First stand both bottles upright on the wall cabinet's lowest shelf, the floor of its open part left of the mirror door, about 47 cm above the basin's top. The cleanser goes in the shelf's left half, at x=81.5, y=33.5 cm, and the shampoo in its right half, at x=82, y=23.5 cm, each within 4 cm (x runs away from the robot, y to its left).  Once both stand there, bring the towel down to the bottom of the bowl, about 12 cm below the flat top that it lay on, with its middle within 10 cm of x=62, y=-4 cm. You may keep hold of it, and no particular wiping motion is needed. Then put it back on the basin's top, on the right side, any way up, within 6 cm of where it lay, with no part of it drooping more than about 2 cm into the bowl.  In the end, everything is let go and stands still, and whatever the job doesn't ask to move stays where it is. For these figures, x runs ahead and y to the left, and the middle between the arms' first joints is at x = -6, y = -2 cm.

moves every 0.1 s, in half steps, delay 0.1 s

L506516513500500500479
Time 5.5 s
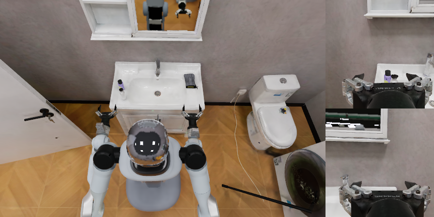C563 R557762398501499600600498499101e567769233 L411771398495516599600498505101e414773235

L512532526498502500479
L521560547496502501484e465528546
L525576559496502501495e463536558
L533592568494506501500
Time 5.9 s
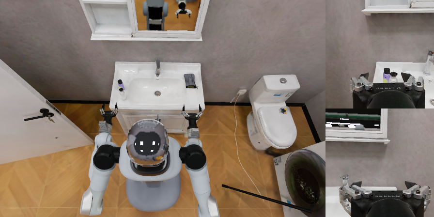C563 R557762398501499600600498499101e567769233 L414778405496516599600499505080e411777241

L531596572494504501500
L529598572494504501500
L529602570494504501500
L521604559
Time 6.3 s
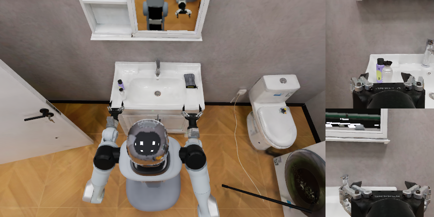C563 R557762398501499600600498499101e567769233 L420796419499519598600500501080e409786254

L516604548
L509588529e495514533
L503568518e490506524
L501536508
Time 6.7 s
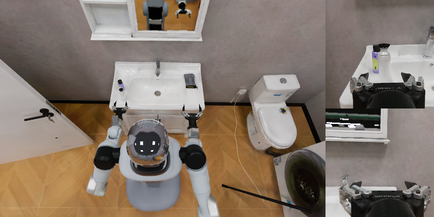C563 R557762398501499600600498499101e567769233 L423814428499520598600501501080e410791263

L500516502
hold
hold
L500502516500500500490
L501504532500500500490
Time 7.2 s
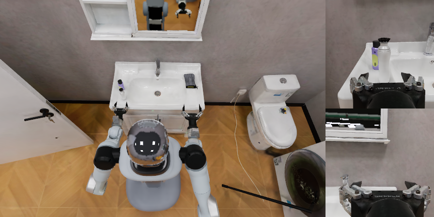C563 R557762398501499600600498499101e567769233 L423816428499521598600501501079e409792265

L500504553500500500493
L502508562
L502508566
L502510564e492512566
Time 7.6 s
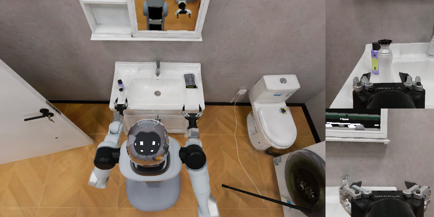C563 R557762398501499600600498499101e567769233 L422816439499520598600501501071e409795275

L502510550e488506552
L500508536
L501508518498500500460
L501504506498500500460
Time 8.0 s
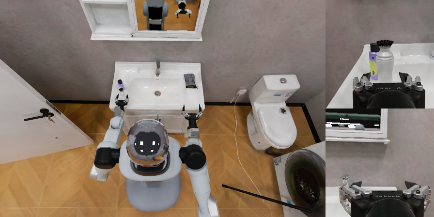C563 R557762398501499600600498499101e567769233 L423817448499520598600501501061e408796284

L502502500500502500460
L502502500500500498460
L500502500500500498460
L500500500500500500460
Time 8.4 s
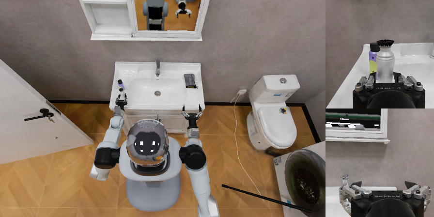C563 R557762398501499600600498499101e567769233 L423818448499521598600501501042e408796285

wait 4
L500480500
L500458500
L498420502
L495394505
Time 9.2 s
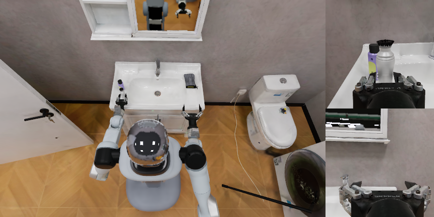C563 R557762398501499600600498499101e567769233 L423815448499523597600501500042e408796285

L494372513
L492366515
L487364522
L486366524
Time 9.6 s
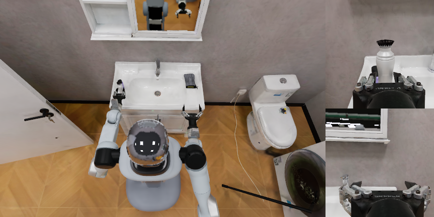C563 R557762398501499600600498499101e567769233 L422793450499523597600501500042e405796290

L481370531e464484570
L477372536e456476580
L474378542
L476382544
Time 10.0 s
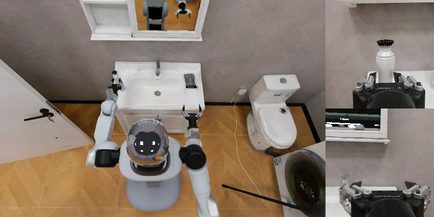C563 R557762398501499600600498499101e567769233 L419768458500522597600501500042e396790306

L467384548e392412584
L465390550e387394578
L469394549
L469394549
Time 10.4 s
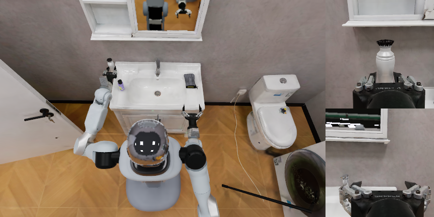C563 R557762398501499600600498499101e567769233 L413745467500521598600500500042e380774322

L467394550e439394562
L463394550e444386557
L464394552
L466396552
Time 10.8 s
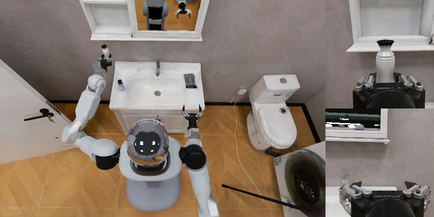C563 R557762398501499600600498499101e567769233 L408727476500521598600500500042e371756333

L467394550e474390542
L465392548e475382536
L470396541
L479404536
